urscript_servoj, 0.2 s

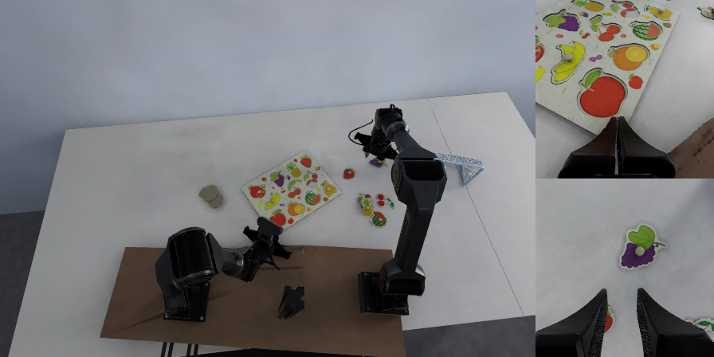R joints -5 125 -94 -3 57 36, 438 -341 71, 9 -9 -99, -64 -77 1, 26. L joints -67 105 -23 -50 -39 12, 191 14 17, 61 -41 -68, -55 -83 0, 0. Camera -98 40 976, 46 -1 -89, -3 -100 -1
servoj([-0.0813, 2.1788, -1.6324, -0.0600, 0.9961, 0.6323]) # right
rq_move(188) # right
servoj([-1.1737, 1.8337, -0.3991, -0.8724, -0.6806, 0.2166]) # left
rq_move(255) # left

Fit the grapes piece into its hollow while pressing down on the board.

servoj([-0.1196, 2.2078, -1.6838, -0.0570, 1.0081, 0.6177]) # right
servoj([-1.1769, 1.8409, -0.4011, -0.8913, -0.6592, 0.2206]) # left
